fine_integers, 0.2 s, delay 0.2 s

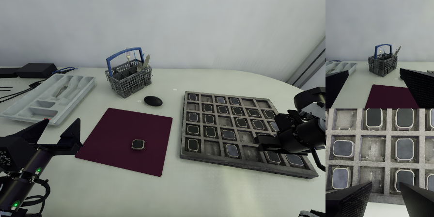R 224 -348 75, 21 -4 -98, -11 -99 1, 45. L 241 296 202, 100 1 -4, 1 -100 2, 88. Camera 32 8 481, 69 1 -73, 1 -100 -1
22355,-34776,7458,30936,-1707,3282,4549,24122,29584,20212,22554,252,21764,8780

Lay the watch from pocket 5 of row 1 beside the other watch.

21678,-38639,6803,30803,-3459,3157,4430,24122,29584,20212,22554,252,21764,8780
